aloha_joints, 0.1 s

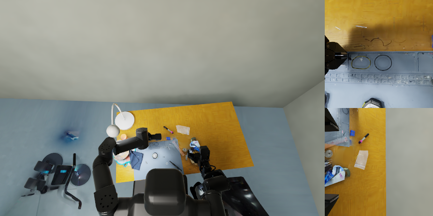R joints 28 -12 -11 -160 -28 79 -7, 353 -233 237, 78 11 -62, 14 -99 -1, 107. L joints -61 28 -98 -85 25 62 -36, 435 138 17, 1 0 -100, -99 -13 -1, 1. Camera 75 17 1391, 45 -1 -89, 2 -100 2
[-1.068, 0.483, -1.714, -1.486, 0.432, 1.088, -0.636, 0.01, 0.486, -0.212, -0.200, -2.785, -0.490, 1.382, -0.124, 1.00]

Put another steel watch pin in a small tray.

[-1.043, 0.491, -1.680, -1.497, 0.390, 1.112, -0.662, 0.00, 0.486, -0.212, -0.200, -2.785, -0.490, 1.382, -0.124, 1.00]
